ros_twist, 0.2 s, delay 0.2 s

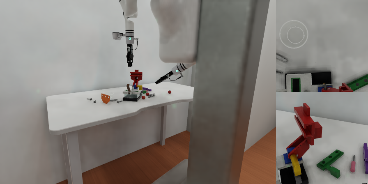R 292 -139 97, 78 24 -58, 31 -95 2, 24. L 414 18 217, 2 -2 -100, 62 -78 3, 28. Camera -428 576 273, 78 -58 -24, -60 -80 0

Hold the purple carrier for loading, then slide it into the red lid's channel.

right_twist: {linear: {x: 0.058, y: -0.045, z: -0.049}, angular: {x: 0.10, y: -0.14, z: -0.30}}
right_gripper: {position: 0.024}
left_twist: {linear: {x: 0.000, y: 0.000, z: 0.000}, angular: {x: 0.00, y: 0.00, z: 0.00}}
left_gripper: {position: 0.027}
